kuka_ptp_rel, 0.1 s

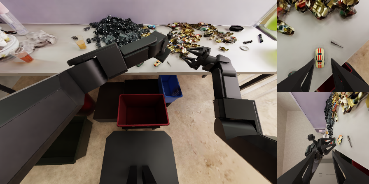R joints -24 25 -2 -77 -112 -13 69, 635 -246 109, 49 87 0, 0 0 -100, 48. L joints 61 1 -70 66 53 19 -66, 664 -118 50, 37 -31 -88, -65 -76 -1, 45. Torso joints 124. Base. Camera 217 27 424, 49 -2 -87, 0 -100 2

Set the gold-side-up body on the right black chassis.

R: GRIP(49.6)
L: PTP_REL {A1 0.32, A2 -1.94, A3 0.40, A4 4.12, A5 0.00, A6 2.01, A7 -2.44}
L: GRIP(46.1)
